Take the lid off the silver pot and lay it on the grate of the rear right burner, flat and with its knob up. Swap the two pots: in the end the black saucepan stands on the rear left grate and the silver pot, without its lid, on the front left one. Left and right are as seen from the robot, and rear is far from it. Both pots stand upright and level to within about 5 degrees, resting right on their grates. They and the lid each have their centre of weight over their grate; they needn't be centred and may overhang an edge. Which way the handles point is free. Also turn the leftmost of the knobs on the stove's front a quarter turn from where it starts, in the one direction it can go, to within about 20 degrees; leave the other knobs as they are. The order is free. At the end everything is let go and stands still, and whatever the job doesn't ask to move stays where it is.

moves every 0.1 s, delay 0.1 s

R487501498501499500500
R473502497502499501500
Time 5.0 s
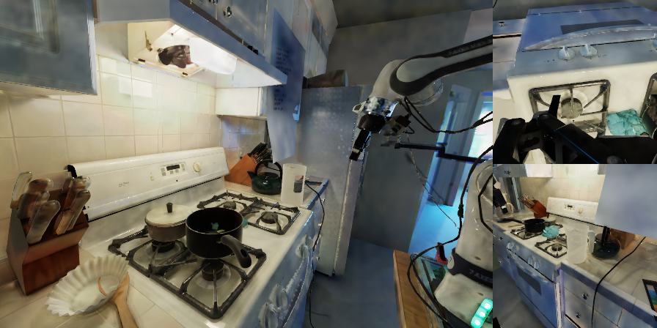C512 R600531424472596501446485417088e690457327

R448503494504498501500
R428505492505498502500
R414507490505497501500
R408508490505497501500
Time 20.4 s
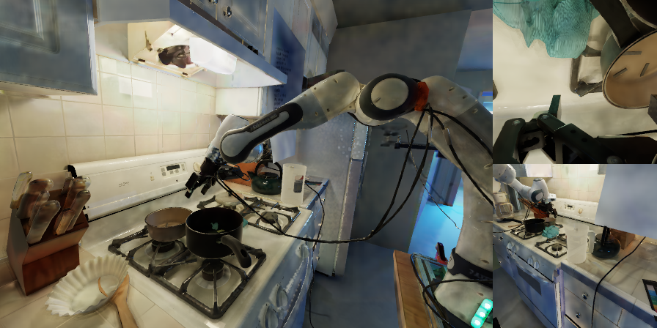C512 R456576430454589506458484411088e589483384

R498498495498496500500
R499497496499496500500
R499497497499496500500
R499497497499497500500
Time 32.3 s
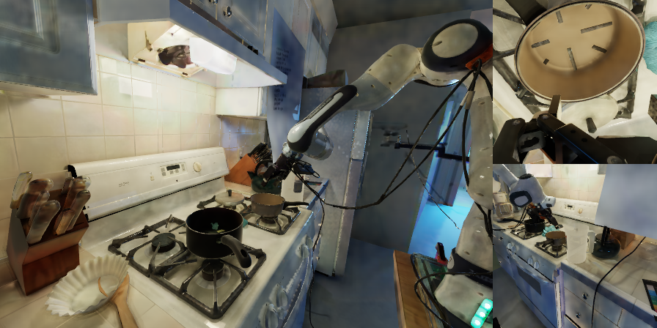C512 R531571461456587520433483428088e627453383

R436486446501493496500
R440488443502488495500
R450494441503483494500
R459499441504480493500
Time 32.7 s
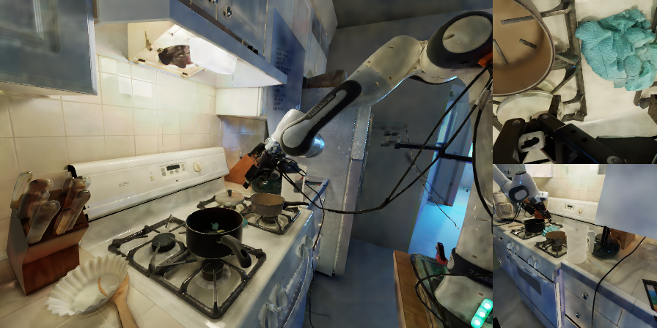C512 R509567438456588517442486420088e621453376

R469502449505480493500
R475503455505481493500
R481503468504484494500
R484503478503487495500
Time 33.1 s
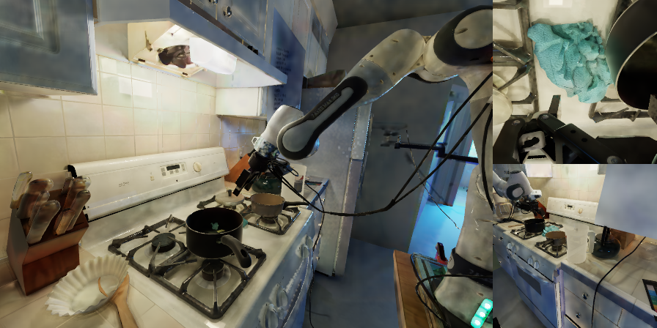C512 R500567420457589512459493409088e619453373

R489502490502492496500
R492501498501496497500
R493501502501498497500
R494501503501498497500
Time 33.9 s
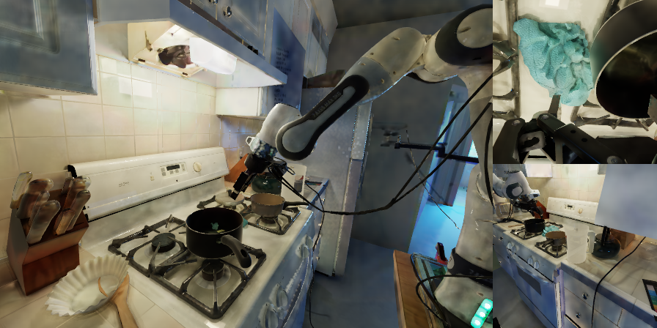C512 R497567415458590510468496405088e618454372

R498501502
hold
hold
hold
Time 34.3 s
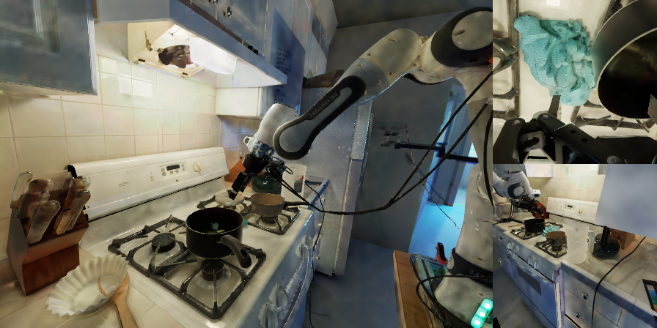C512 R496567416459591510468497405088e616454373

hold
hold
hold
hold
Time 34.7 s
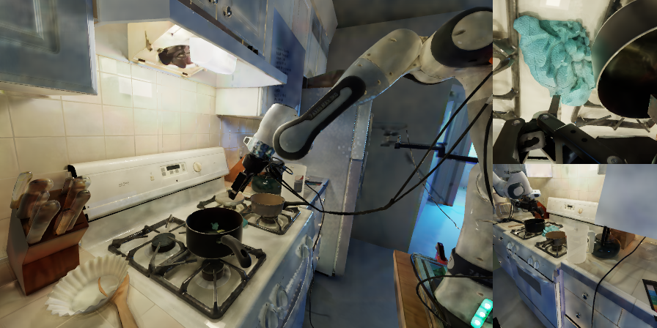C512 R496567416459591511468497405088e616454373

hold
R496509500500501500478
R492519501500500500478
R486528502500500501468
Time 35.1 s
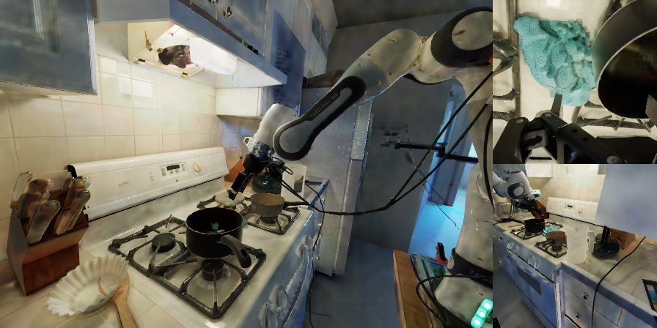C512 R496568416460591511467497406079e616455373

R481534504500500501479
R478535506500500502486
R478533506
R478530506
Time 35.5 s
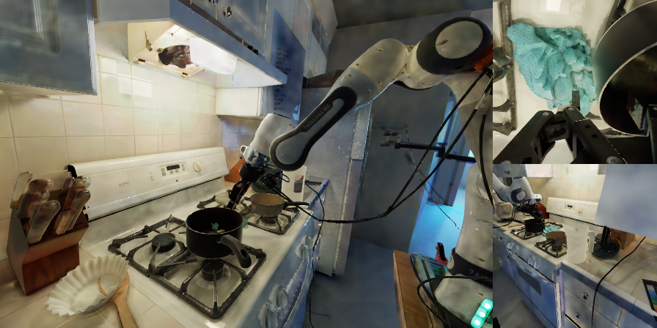C512 R494577416461592510467497406051e611459376

R479527506
R481523506500500503500
R482520506500500503500
R486513505501500503488
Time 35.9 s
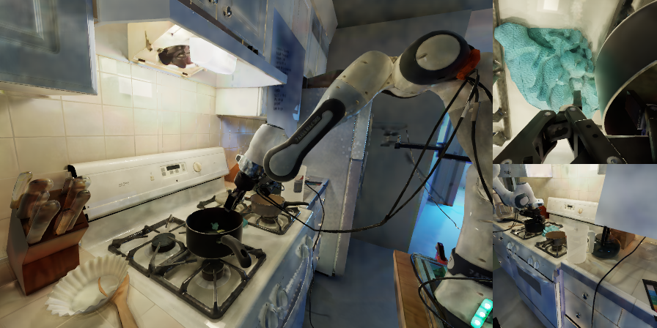C512 R490585417461592510467496406050e605463378

R488507504501500503488
R491503503501500503492
R492501502
R494501502
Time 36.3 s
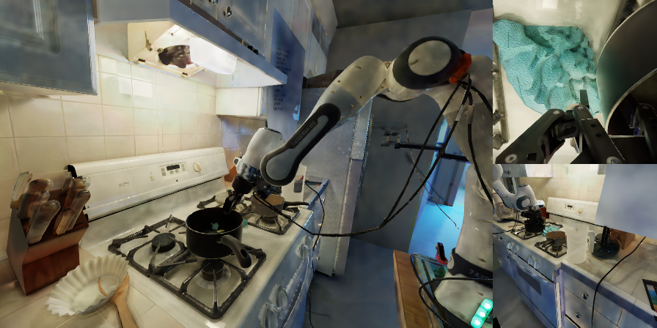C512 R489587418461592510467496406038e603465379

R494501502
R496502501
R497502501
R498501501
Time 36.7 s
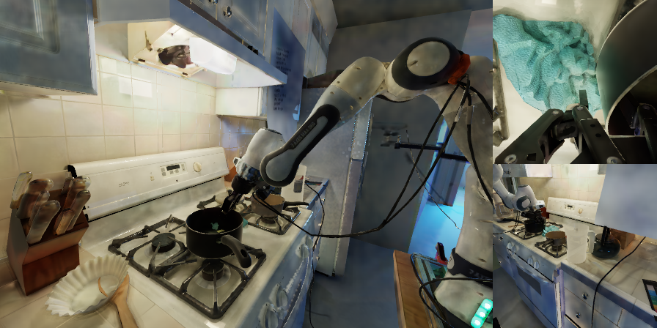C512 R487587418459591510467496406039e603466380

hold
R500500500500500500462
R500499500500500500462
R501500500500500500465
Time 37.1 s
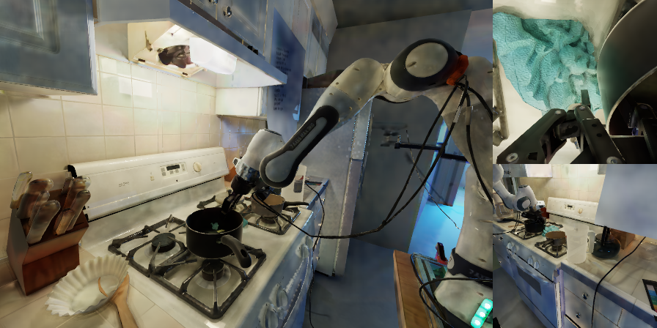C512 R487587418459591510467496406035e602466380

R501500500500500500476
R501500500500500500486
R501500500500500500494
R501500500500500500493
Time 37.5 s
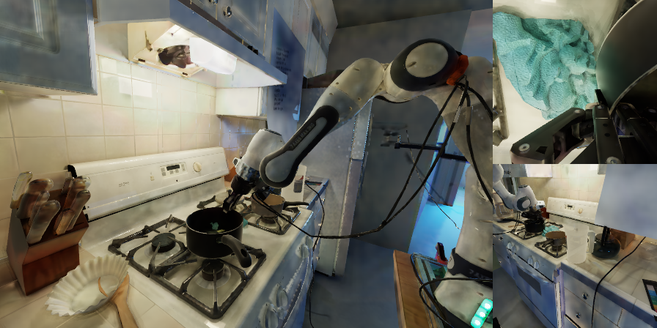C512 R487587418459590511467496406007e602466380

R501500500500500500493
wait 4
R501488500
R501477500
R501468500
R501461499
R502464499
R503470498
R503478497
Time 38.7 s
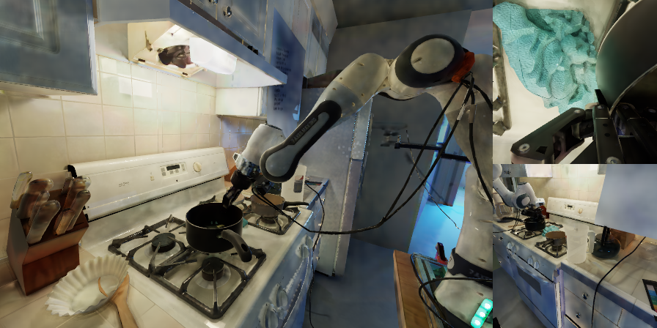C512 R486583419458590511467497406007e604465379

R503484497
R503486496
R503486496
R502486497
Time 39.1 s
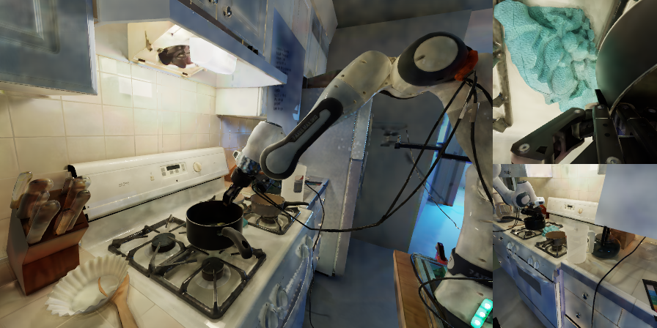C512 R487580419459590512467497406007e605463378

R502488497
R502493498
R502498499
R502503500
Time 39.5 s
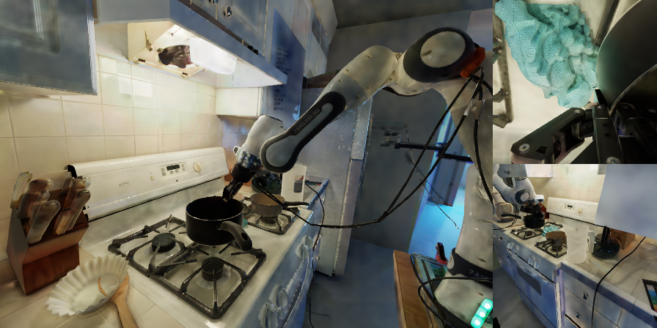C512 R487576418459590511467496406007e607462377

R502504500
R501503500
hold
R498500500
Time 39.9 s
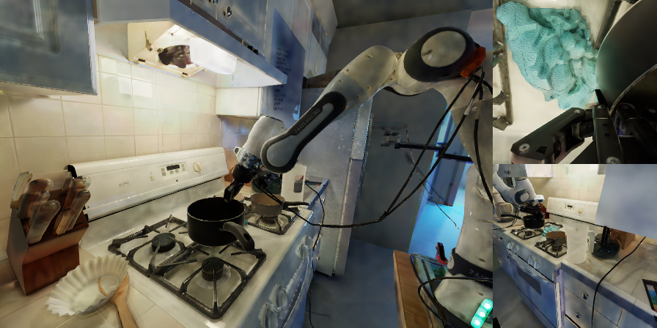C512 R488577418459591510467496406007e607462378

R498500500
R498500501
R498500501
R498500501
R485500504
R472499507500502500493
R449499511500503500493
R430502515500504500493
R416505518500506499493
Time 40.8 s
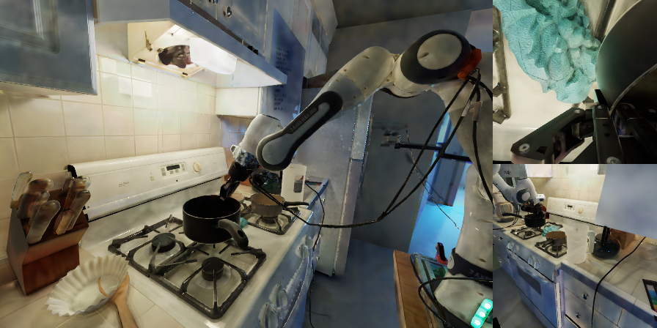C512 R482575419458590510467496406007e604464378

R409508521500507499493
R408513523501507498493
R410516525502507498493
R428528522502506499493
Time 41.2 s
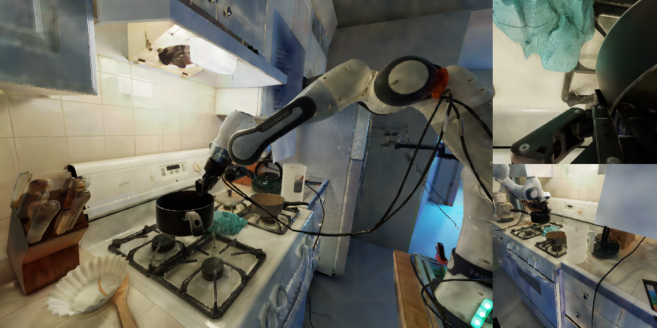C512 R460574422459591510464494407007e592478380

R443535519503505500493
R461535515504504500493
R477534510503503499493
R486528505503503498493
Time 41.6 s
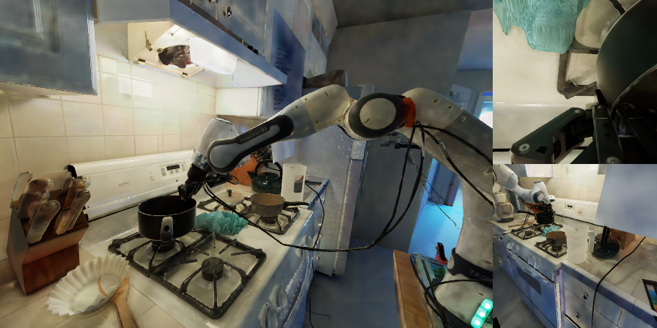C512 R447582426458590510461493408007e582495382

R490522503503503498493
R492514501503502498493
R493509500503502498493
R494506500503502498493
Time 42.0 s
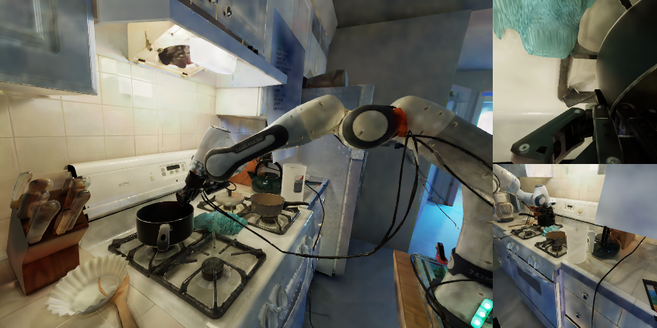C512 R445588427458590511461493408007e580501382

R496506500503502498493
R497506500503502498493
R497507500503502497493
R497507499503502498493
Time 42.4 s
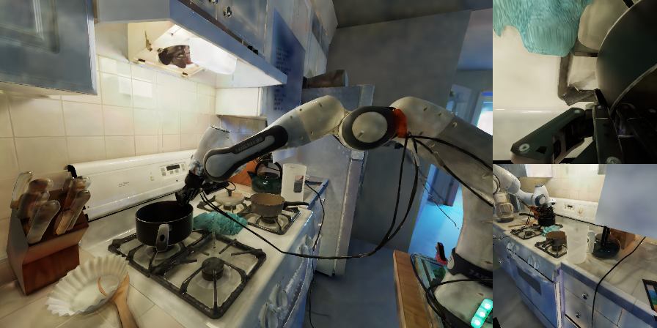C512 R444588427459590512461494408007e579502382

R497505499
R498503500
R501504501
R502504502
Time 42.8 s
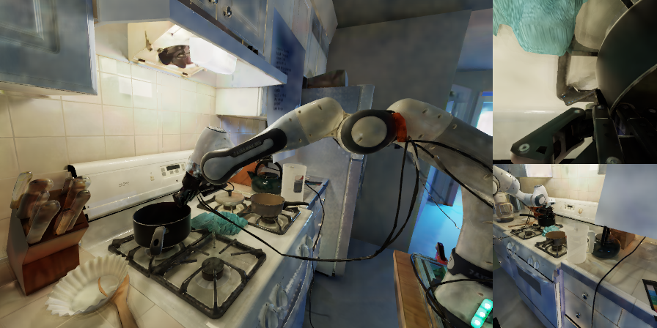C512 R443588427460590514459496409007e578504381

R503504502
R502504502
R502504502
R502504502
R502503502
R502503502
R502503501
R502503501
R502503501
R502503501500500499535
R502503501500500499535
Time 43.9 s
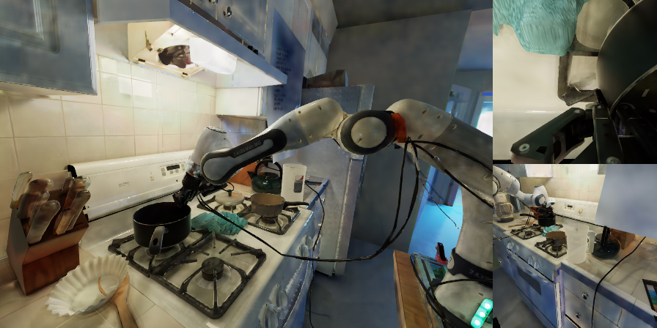C512 R443588427460590514459496409007e578504381

R502502500500500500533
R500498497499499500523
R503483494499499501514
R507471492
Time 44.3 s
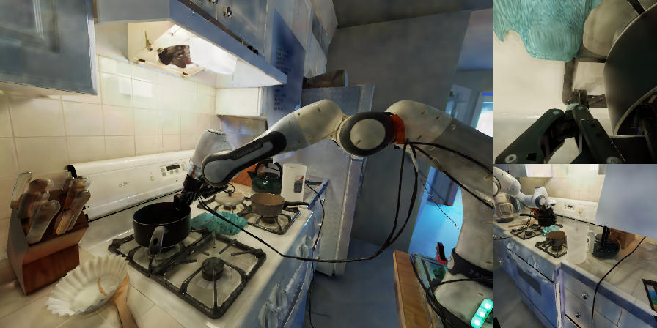C512 R444591428461591515459497409038e578505381

R519454490499499501540
R531443488499499500540
R554448496498499499540
R573457505498500499532
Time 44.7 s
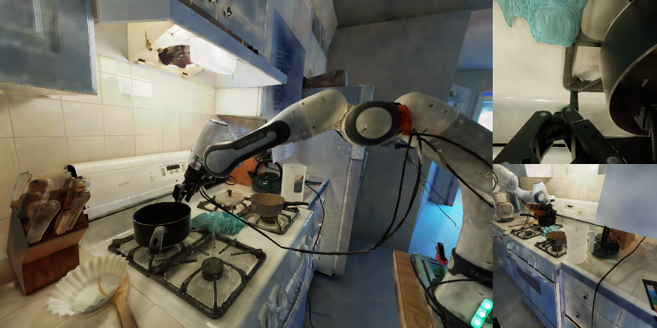C512 R446580428460590516459498409060e581496381

R590473513498499499523
R599485516497498499513
R603491515497498499500
R603491513498498500500
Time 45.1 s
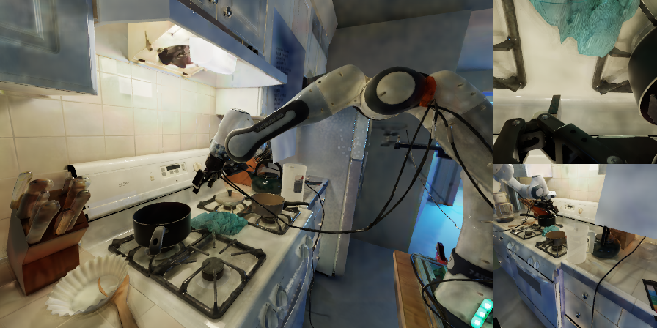C512 R465572438461590517457498410088e593478382

R601490512498498501500
R599489511498497501500
R598489512499499501500
R596489515499500501500
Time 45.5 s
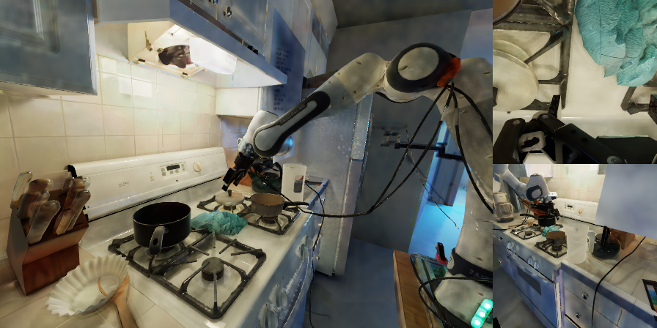C512 R492571448461591515457496410088e607465385

R593491517499503502500
R591493519498505503500
R588496522498509504500
R586499524498512505500
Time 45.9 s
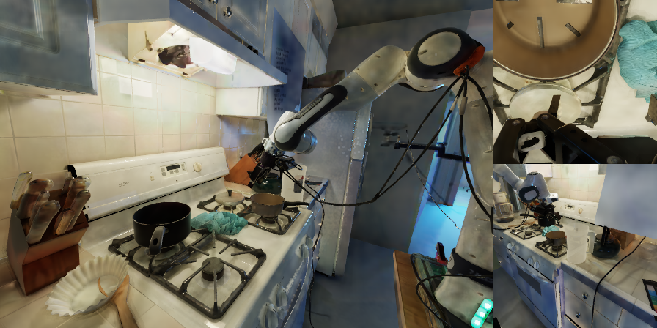C512 R517570458461591514452493412088e620457384

R579502524497515505500
R572504523497516505500
R559503519497515505500
R549502515498513505500
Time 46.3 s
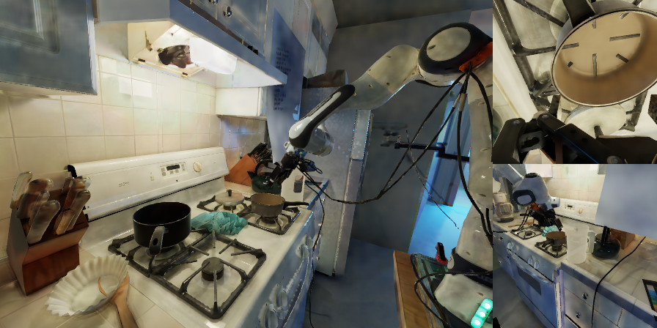C512 R540573469459590516439486422088e628454384

R536500509499510504500
R527498505500507503500
R517496499501504502500
R510494496
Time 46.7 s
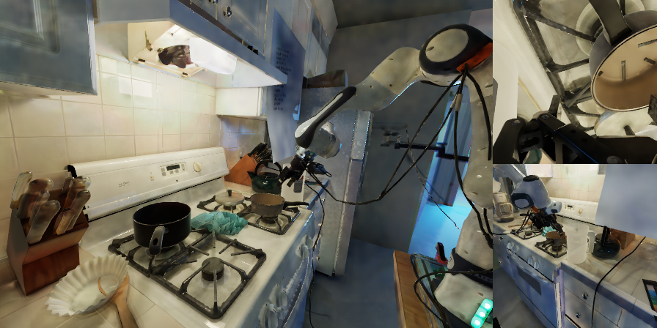C512 R551575474458589517431482430088e631453385

R507494494
R506494493
R506494494
R507494494
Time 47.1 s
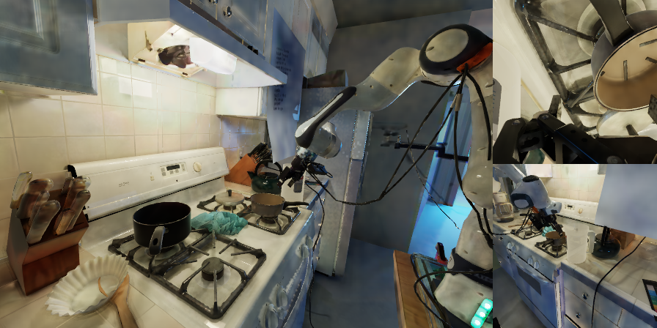C512 R551575474458589518431481430088e631453385

R506494495
R505496496
R503497498
hold
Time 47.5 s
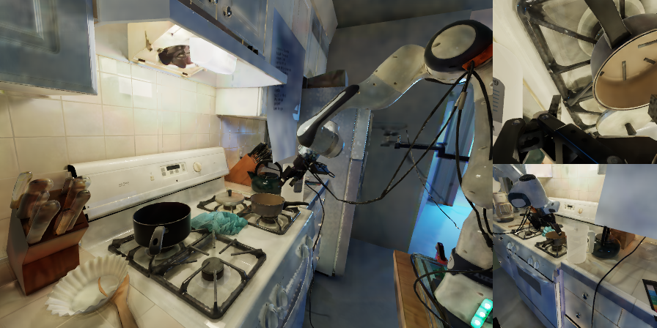C512 R553573473457588519431482430088e632452383

hold
R499502501
R498502501
R498502501
R498502502
R498502502
R499502502
R499501502
R499501502
R494511505500500500478
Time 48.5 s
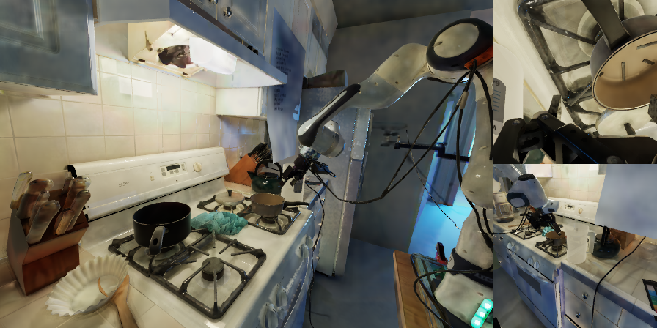C512 R553573472458588519431482430088e632452382

R490519508500500500478
R485528510500500500468
R481532512500500500478
R480532513500500500486
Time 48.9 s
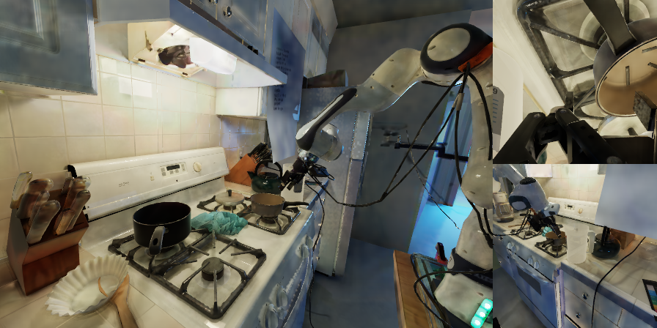C512 R552578473458589520430483430059e631454386

R479529512
R480526511
R480524511
R482520510
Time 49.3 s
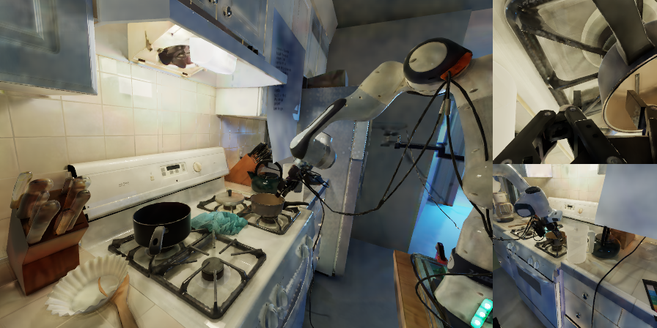C512 R548587475458589519430482431050e627459393

R483518509
R487512507501498500488
R490506506501498500488
R492502505501499500492
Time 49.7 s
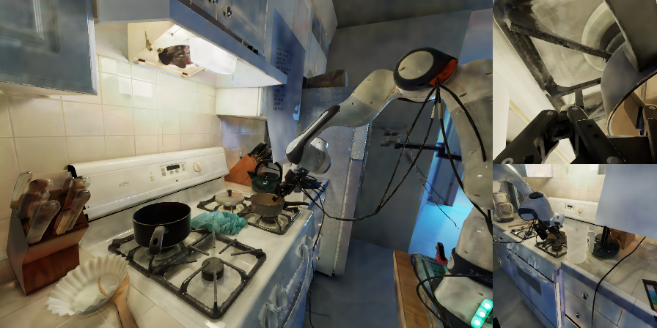C512 R546592477458589519430482431042e625463397

R493499504
R494499503
R495499502
R496500502
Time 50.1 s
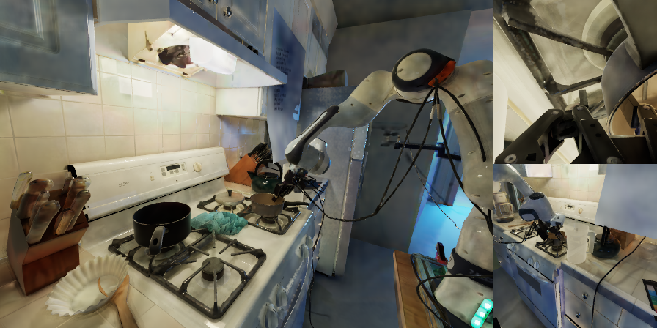C512 R545592477458588520430482431039e624463398

R497501501
R499501501
R501501501
R502501501500500500462
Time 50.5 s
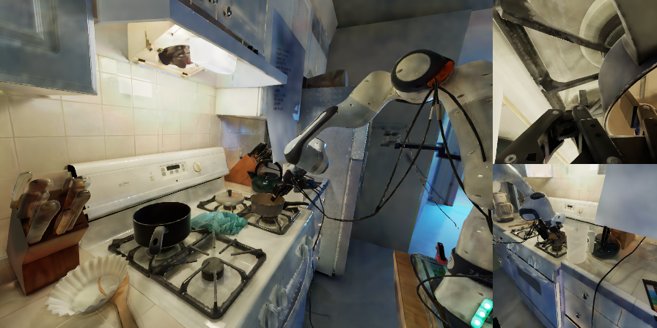C512 R543592477458588520431483430039e624464398

R501500501499501500462
R501500500499500500465
R501499500499500500476
R500500499499500500486
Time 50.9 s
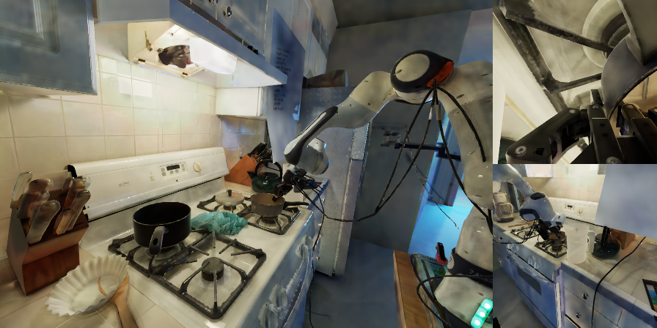C512 R544592478458588520431483430010e623464398

hold
hold
hold
hold
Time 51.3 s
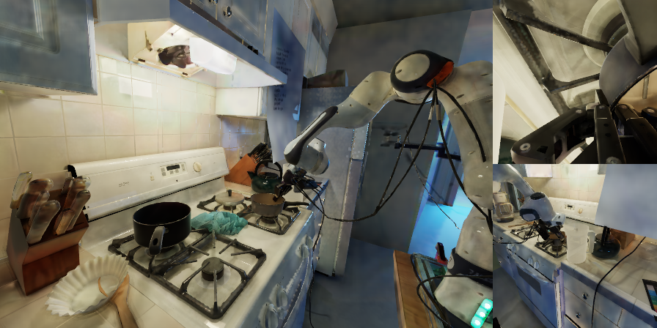C512 R544592478458589520431483430005e623464398

hold
hold
hold
R500492499
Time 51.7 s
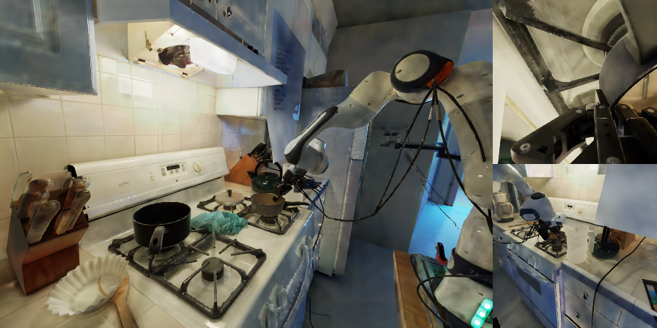C512 R544592478458589520431483430005e623464398

R500485499
R500475499
R500466499
R500462498
